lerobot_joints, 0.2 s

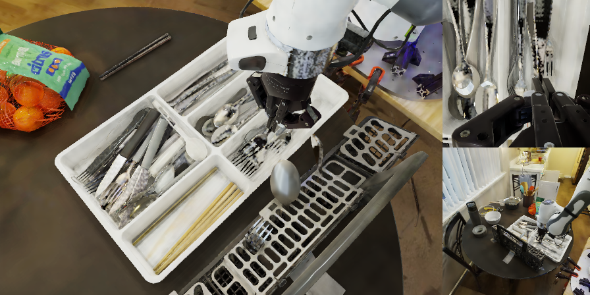R joints -17 6 23 -154 -4 159 5, 409 44 80, -1 0 -100, -8 100 0, 6. Camera 668 192 536, -31 -34 -89, -75 66 0
{"j1.pos": -17.2, "j2.pos": 5.5, "j3.pos": 22.7, "j4.pos": -153.8, "j5.pos": -4.0, "j6.pos": 159.3, "j7.pos": 5.3, "grip.pos": 7}

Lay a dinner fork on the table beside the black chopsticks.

{"j1.pos": -17.5, "j2.pos": 4.7, "j3.pos": 23.0, "j4.pos": -154.2, "j5.pos": -3.4, "j6.pos": 158.8, "j7.pos": 4.8, "grip.pos": 0}
